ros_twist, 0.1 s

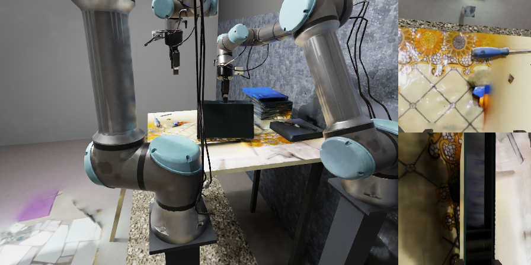R 529 14 167, -50 11 -86, -84 18 51, 24. L 593 240 308, 20 0 -98, 98 3 20, 72. Camera -443 336 462, 89 -18 -41, -20 -98 0

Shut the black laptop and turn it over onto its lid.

right_twist: {linear: {x: 0.006, y: 0.032, z: 0.030}, angular: {x: -0.13, y: -0.66, z: 0.21}}
right_gripper: {position: 0.000}
left_twist: {linear: {x: 0.000, y: 0.000, z: 0.000}, angular: {x: 0.00, y: 0.00, z: 0.00}}
left_gripper: {position: 0.073}
